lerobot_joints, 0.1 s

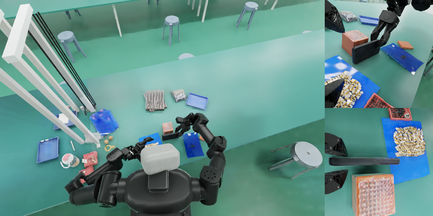R joints -56 -30 65 -53 -5 1 75, 492 -146 49, -17 50 -85, 98 18 -9, 28. L joints 3 55 -34 -126 -34 4 -28, 368 53 142, 45 -69 -56, -60 22 -77, 92. Camera -81 -15 1375, 54 -1 -84, -1 -100 0
{"right_j1.pos": -55.5, "right_j2.pos": -29.7, "right_j3.pos": 65.3, "right_j4.pos": -52.7, "right_j5.pos": -5.3, "right_j6.pos": 0.8, "right_j7.pos": 75.0, "right_grip.pos": 30, "left_j1.pos": 3.1, "left_j2.pos": 55.3, "left_j3.pos": -34.0, "left_j4.pos": -125.9, "left_j5.pos": -33.7, "left_j6.pos": 3.6, "left_j7.pos": -27.6, "left_grip.pos": 100}

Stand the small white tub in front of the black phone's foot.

{"right_j1.pos": -56.7, "right_j2.pos": -27.9, "right_j3.pos": 65.5, "right_j4.pos": -49.0, "right_j5.pos": -4.9, "right_j6.pos": -0.8, "right_j7.pos": 75.7, "right_grip.pos": 31, "left_j1.pos": 3.1, "left_j2.pos": 55.3, "left_j3.pos": -34.0, "left_j4.pos": -125.9, "left_j5.pos": -33.7, "left_j6.pos": 3.6, "left_j7.pos": -27.6, "left_grip.pos": 100}
